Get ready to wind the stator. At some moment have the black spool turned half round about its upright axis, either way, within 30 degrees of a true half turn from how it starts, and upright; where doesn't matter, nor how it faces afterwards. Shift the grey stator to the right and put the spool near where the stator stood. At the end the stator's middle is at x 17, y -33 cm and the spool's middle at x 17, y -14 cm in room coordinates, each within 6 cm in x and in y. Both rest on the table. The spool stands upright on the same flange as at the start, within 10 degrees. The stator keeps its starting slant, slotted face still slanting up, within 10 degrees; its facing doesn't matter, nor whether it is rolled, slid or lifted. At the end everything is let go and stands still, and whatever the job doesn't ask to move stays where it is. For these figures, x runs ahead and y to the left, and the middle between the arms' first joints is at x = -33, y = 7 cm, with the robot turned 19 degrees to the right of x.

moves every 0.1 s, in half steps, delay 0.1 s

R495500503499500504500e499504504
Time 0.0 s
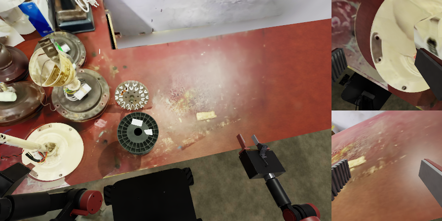C572 R600694286482540590595532504071e628686153 L400686249493594534561477576070e446672231

R481500510499500512500e496512511
R463502519499498524500e495524523
R443502527498498536500e492534537
R423500535497496544500e491544553
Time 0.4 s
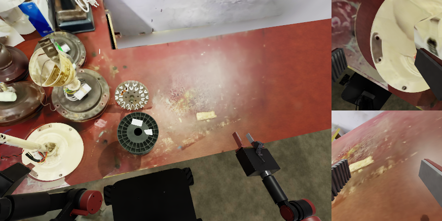C572 R593696289474539589588548504071e627690158 L400686249493594534561477576070e446672231

R403498540493492552500e489552571
R384492545490488557500e486556585
R370484543487484559500e485554599
R362476540484480556500e483548609
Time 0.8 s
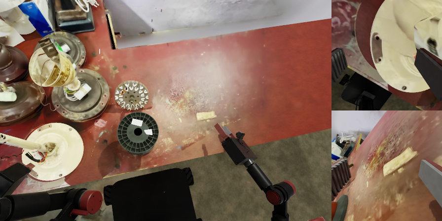C572 R568695298453531582561579505071e625701175 L400686249493594534561477576070e446672231

R353472536480476553500e480542621
R352470529475474550500e481532625
R356468522472474543500e482520631
R361466517472474535500e481510635
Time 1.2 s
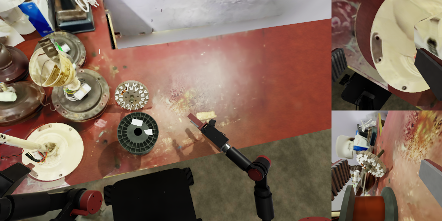C572 R536690304428523566527596495071e622707201 L400686249493594534561477576070e446672231

R372470513470474526500e481496635
R384476514469476520500e481484633
R402476518470480514500e483474625
R421486516470484508500e485466615
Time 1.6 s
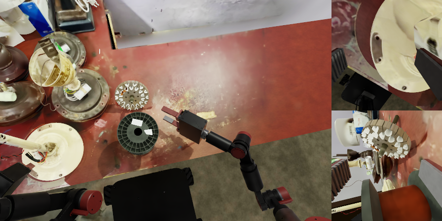C572 R512687306415525546515596475071e618705229 L400686249493594534561477576070e446672231

R434488521471490502500e487458608
R447490525476494499500e489454596
R461492528478496497500e491454582
R474492527482500496500e492458566
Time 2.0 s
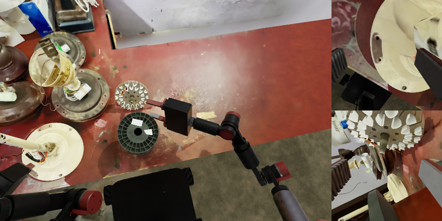C572 R501687312413535535518588457071e616697249 L400686249493594534561477576070e446672231

R482492525486502497500e495464552
R488492518490502498500e496472536
R492492509e496484520
R495494503e496494507
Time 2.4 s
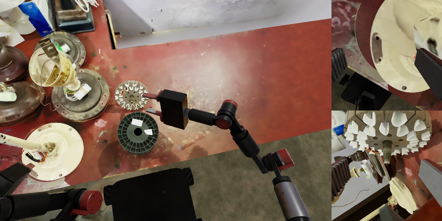C572 R498686316415540534519584450071e616691258 L400686249493594534561477576070e446672231

R496494499
R497494497
R497494497
R497496497
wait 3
R491502502500496492500
R485504505499494484500
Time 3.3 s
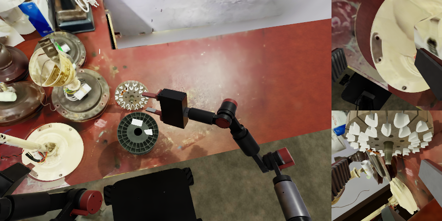C572 R498687316415542533522584450071e614688260 L400686249493594534561477576070e446672231

R480504508502492480491
R477508509503490476491
R476506509504490474490
R476506507504490474493e439466526
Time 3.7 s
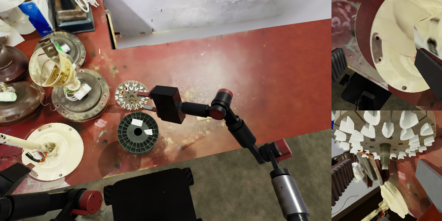C572 R493688318422555528539579453061e607681267 L400686249493594534561477576070e446672231

R476506507501490476491e433470518
R476506507501490476493
R476508507502492480491
R478510508501494488493
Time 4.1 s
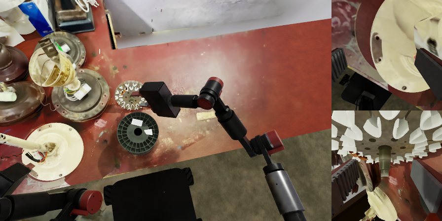C572 R489689320430568524555572457050e595675272 L400686249493594534561477576070e446672231

R480514506501498494490e458506485
R481518504500500498492e460520475
R486512499500500500495
R491508502500500500493
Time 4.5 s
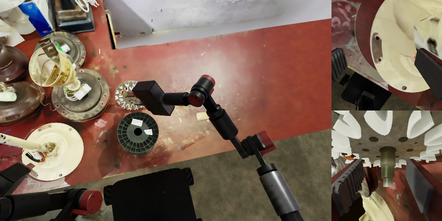C572 R485693321432570523558570458042e588674270 L400686249493594534561477576070e446672231

R489512504500500500494
R493508503500500500462e482510488
R498502500500500500463e486508489
R498502498500500500473
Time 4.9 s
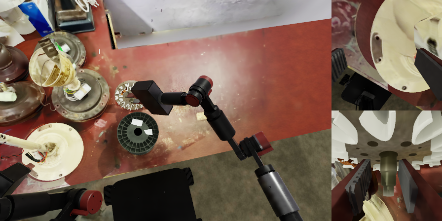C572 R484694322433570524558570458015e587675269 L400686249493594534561477576070e446672231

R500500500500500500485
R500500500500500500488
R498500502500500500488
R500500500500500500488
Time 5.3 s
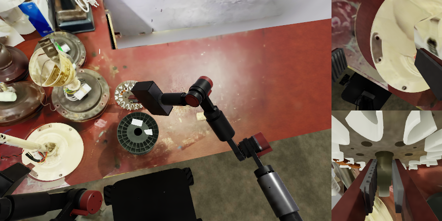C572 R484695322433570524558570458014e586675269 L400686249493594534561477576070e446672231

R500490500
R500480500
R500474500
R501472504e481496494
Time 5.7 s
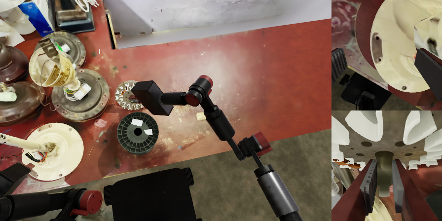C572 R485694322434572523559568456014e585674269 L400686249493594534561477576070e446672231

R504472509e479498493
R505474507
R508476510
R511478515
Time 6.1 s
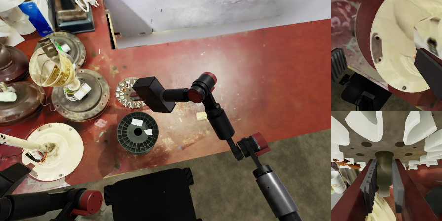C572 R486689323434571523558568456014e583673269 L400686249493594534561477576070e446672231

R506486510
R500492502e489502494
R496494499e488504491
R496494499
